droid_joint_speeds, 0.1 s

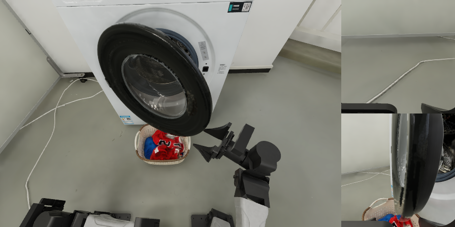R joints -20 54 60 -5 -73 0, 269 -173 370, 59 80 0, 80 -59 2, 73. L joints 84 18 10 -5 0 0, 24 496 122, 10 97 -23, 100 -10 0, 73. Camera 36 -73 844, 60 3 -80, 1 -100 -3

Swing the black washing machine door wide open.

[-0.13, 0.00, -0.06, 0.01, -0.14, -0.01, 0.02, -0.06, 0.01, 0.01, 0.01, -0.06, -0.01, 0.01]
